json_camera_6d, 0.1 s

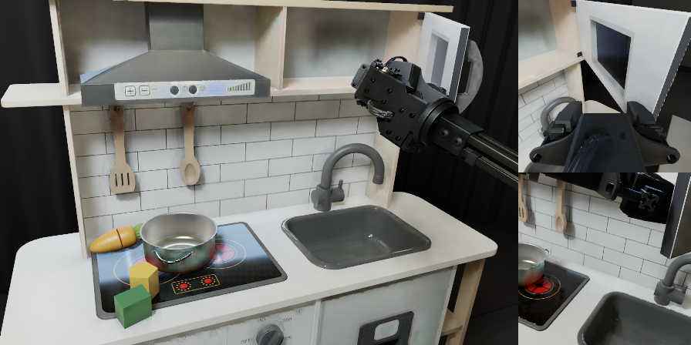R 206 -99 576, 54 -8 84, 83 23 -52, 50. Camera 396, 4 -93 -37
{"arm": {"position": [0.206, -0.099, 0.576], "rotation": [0.152, -0.970, -0.189, 0.825, 0.230, -0.516], "gripper": 0.050}}

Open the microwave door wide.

{"arm": {"position": [0.274, -0.097, 0.578], "rotation": [0.176, -0.961, -0.212, 0.744, 0.271, -0.611], "gripper": 0.051}}
